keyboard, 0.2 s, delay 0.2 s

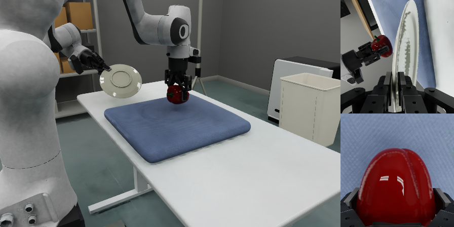R 28 330 985, -2 100 -1, 61 0 -80, 75. L -298 274 1212, 80 28 -54, 3 87 49, 7. Camera 436, 0 38 92, 100 0 0

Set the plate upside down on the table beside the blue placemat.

R> f8 x40 L> a2 f18 w3 k6 q2 j3 x7
